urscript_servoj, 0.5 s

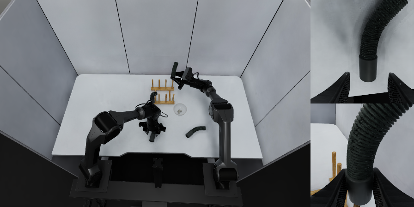R joints 4 148 -110 -80 -58 45, 582 -91 149, 44 89 -12, 89 -42 16, 28. L joints -46 117 -76 -3 60 -33, 235 31 62, -10 2 -99, -21 -98 0, 46. Camera -196 -11 1059, 53 3 -85, 2 -100 -2
servoj([0.0633, 2.5744, -1.9217, -1.4034, -1.0202, 0.7817]) # right
rq_move(183) # right
servoj([-0.8090, 2.0481, -1.3327, -0.0515, 1.0401, -0.5817]) # left
rq_move(137) # left

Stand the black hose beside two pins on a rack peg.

servoj([0.0603, 2.6567, -1.9566, -1.4000, -1.0225, 0.7788]) # right
rq_move(212) # right
servoj([-0.8066, 2.1311, -1.2663, -0.0572, 0.8879, -0.5689]) # left
rq_move(138) # left
